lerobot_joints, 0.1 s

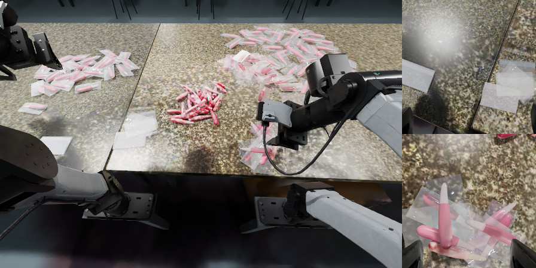R joints 5 55 49 -64 -19 -76, 190 -188 145, 28 36 -89, 96 -15 24, 71. L joints 36 76 99 -84 7 11, 233 406 314, 46 19 -87, 39 -92 1, 98. Camera -90 0 548, 55 3 -83, 4 -100 -2
{"right_j1.pos": 5.4, "right_j2.pos": 55.2, "right_j3.pos": 48.8, "right_j4.pos": -64.3, "right_j5.pos": -19.0, "right_j6.pos": -75.5, "right_grip.pos": 73, "left_j1.pos": 35.9, "left_j2.pos": 76.1, "left_j3.pos": 99.4, "left_j4.pos": -84.5, "left_j5.pos": 6.6, "left_j6.pos": 10.9, "left_grip.pos": 100}

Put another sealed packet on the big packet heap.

{"right_j1.pos": -1.2, "right_j2.pos": 56.5, "right_j3.pos": 47.0, "right_j4.pos": -68.8, "right_j5.pos": -24.3, "right_j6.pos": -93.4, "right_grip.pos": 71, "left_j1.pos": 35.9, "left_j2.pos": 76.1, "left_j3.pos": 99.4, "left_j4.pos": -84.5, "left_j5.pos": 6.6, "left_j6.pos": 10.9, "left_grip.pos": 100}
